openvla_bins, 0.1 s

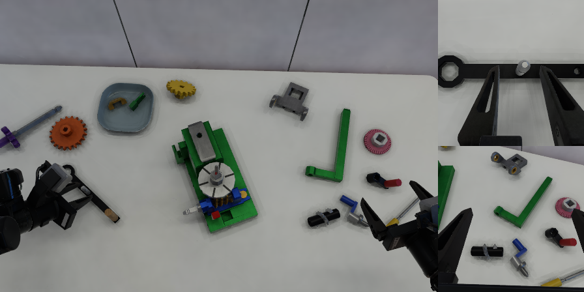R 303 89 705, -30 -69 66, 95 -29 13, 96. L -307 103 887, 47 -23 85, 76 60 -26, 40. Camera 894, 0 -38 -93

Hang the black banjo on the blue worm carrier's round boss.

128 128 128 128 128 128 255 129 127 130 128 128 128 105
